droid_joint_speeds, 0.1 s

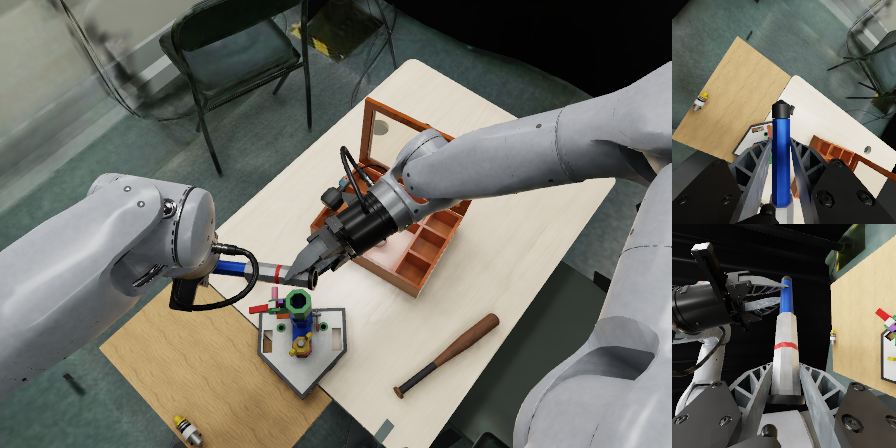R joints 20 -34 -63 -98 131 35 53, 330 -86 300, -9 96 -26, 7 -26 -96, 26. L joints 7 -60 -4 -105 -167 -38 84, 408 11 285, 23 -5 -97, 78 -59 22, 20. Camera 91 -19 902, 41 -23 -88, -48 -88 0

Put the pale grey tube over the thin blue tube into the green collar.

[0.00, 0.00, 0.00, 0.00, 0.00, 0.00, 0.00, 1.00, -0.03, -0.11, 0.01, -0.05, 0.01, -0.17, 0.05, 1.00]
